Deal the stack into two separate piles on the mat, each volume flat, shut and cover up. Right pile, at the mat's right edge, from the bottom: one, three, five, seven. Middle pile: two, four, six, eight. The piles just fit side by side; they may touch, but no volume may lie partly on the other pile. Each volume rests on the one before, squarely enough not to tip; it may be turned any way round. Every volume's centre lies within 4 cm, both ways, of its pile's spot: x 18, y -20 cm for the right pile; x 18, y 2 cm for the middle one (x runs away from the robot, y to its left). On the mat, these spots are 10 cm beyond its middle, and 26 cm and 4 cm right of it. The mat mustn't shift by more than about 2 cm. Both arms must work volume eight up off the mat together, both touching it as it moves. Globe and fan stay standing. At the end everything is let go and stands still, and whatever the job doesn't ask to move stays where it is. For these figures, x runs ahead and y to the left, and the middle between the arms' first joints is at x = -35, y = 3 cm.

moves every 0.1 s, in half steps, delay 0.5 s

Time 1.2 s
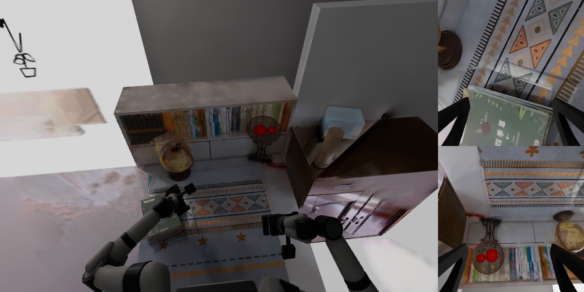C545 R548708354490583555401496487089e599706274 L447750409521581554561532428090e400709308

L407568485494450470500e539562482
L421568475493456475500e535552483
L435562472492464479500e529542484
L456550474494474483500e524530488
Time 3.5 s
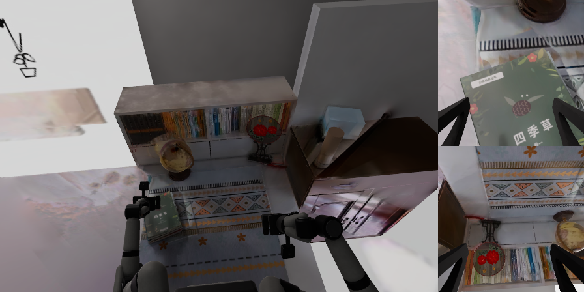C545 R548709355488584554401492490089e599706275 L404767414503574567600497499090e414737303

R490518532490514523500e501508512
R489516536490516525500e501508512
R487518538491516527500e502508514
R488520542489518530500e502510514
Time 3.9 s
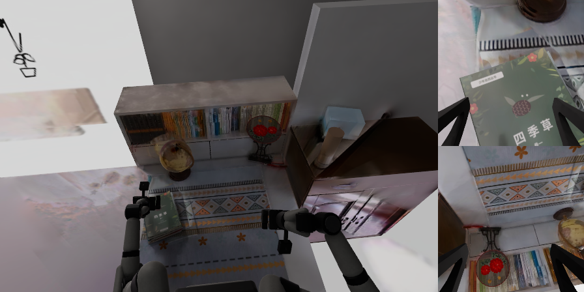C545 R547712359481585549402480498089e599707277 L404767414503574567600497499090e414737303

R487522545489518530500e500510516
R484522548491518529500e501510518
R482522550492520531500e501510518
R483522552492522531500e499510519
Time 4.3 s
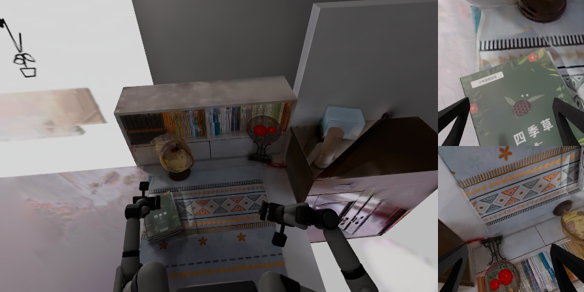C545 R545717366471585544408463511089e599709279 L404767414503574567600497499090e414737303

R483526554491522529500e499512521
R479528555493522529500e498510523
R477528554493524529500e497510521
R474528552494524526500e497510521
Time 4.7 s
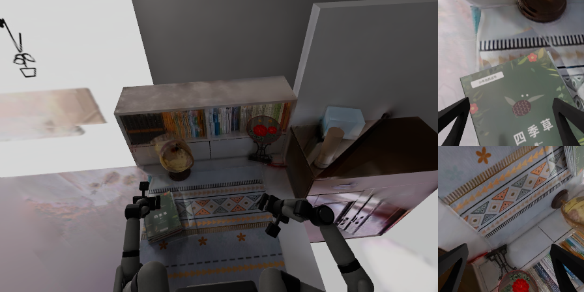C545 R543723376458581541421445528089e600711283 L404767414503574567600497499090e414737303

R474532550494524526500e496510524
R471532549496524524500e496510524
R470534545495524522500e494510524
R467532542497522519500e494508524
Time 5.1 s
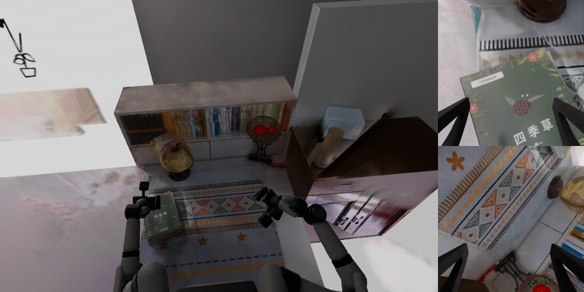C545 R539731386449575542440434545089e599713287 L404767414503574567600497499090e414737303

R466532538500524516500e492506525
R465532532502524514500e492506523
R461532525502520514500e492506523
R461530518501520512500e490504525
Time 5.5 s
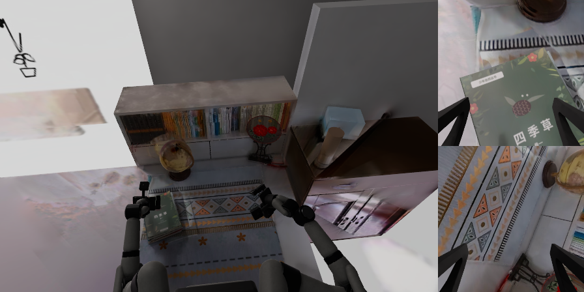C545 R534740395445569547461429559089e598715291 L404767414503574567600497499090e414737303

R462528514502520508500e490502523
R461526508503518505500e490502523
R457520501505516505500e488500524
R460516496509516502500e489498521
